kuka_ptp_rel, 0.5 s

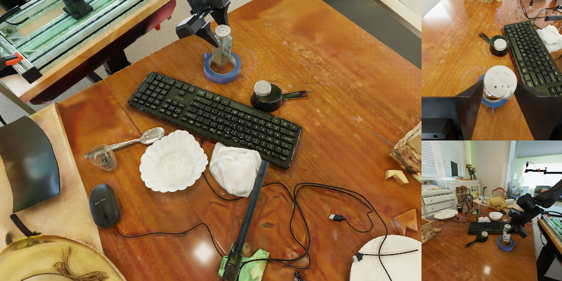R joints 25 106 62 -8 12 15, 426 161 120, 63 6 -77, 11 -99 1, 42. Camera 777 -260 621, -31 33 -89, 74 67 -1

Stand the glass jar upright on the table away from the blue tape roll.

PTP_REL {A1 4.02, A2 8.12, A3 11.17, A4 -2.26, A5 -4.49, A6 -5.65}
GRIP(35.3)
